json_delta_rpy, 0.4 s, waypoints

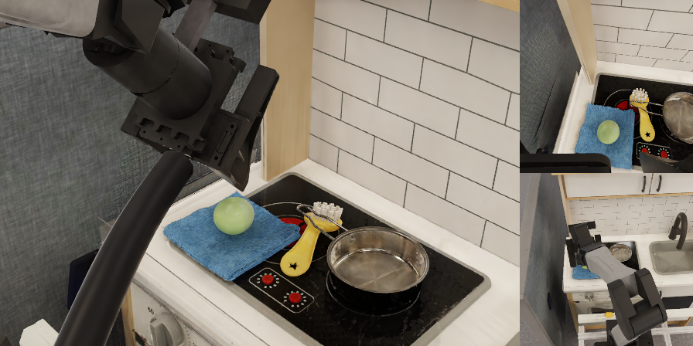R 322 114 110, 67 10 -74, 15 -99 0, 74. Camera -64 -347 502, 59 59 -55, 71 -70 0

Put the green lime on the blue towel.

{"arm": {"position": {"x": 0.5, "y": -0.1, "z": 4.3}, "rotation": {"roll": -0.1, "pitch": -0.4, "yaw": 0.0}}}
